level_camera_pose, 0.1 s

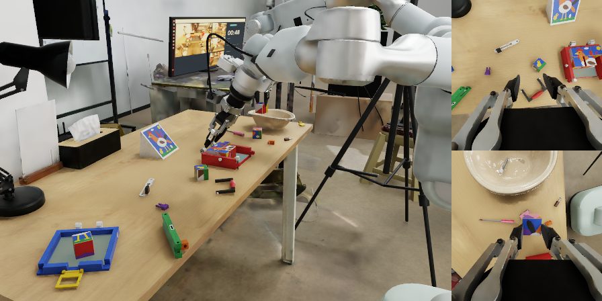R 144 336 1517, 4 100 4, 76 0 -65, 38. L -39 342 1033, -44 85 27, 46 -5 89, 46. Camera 484, 0 33 94, 100 0 0
R536584629504600504576500435038 L490585508456585527546495589046

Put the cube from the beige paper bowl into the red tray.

R532583620504600504578499438027 L490585508456585527546496589047
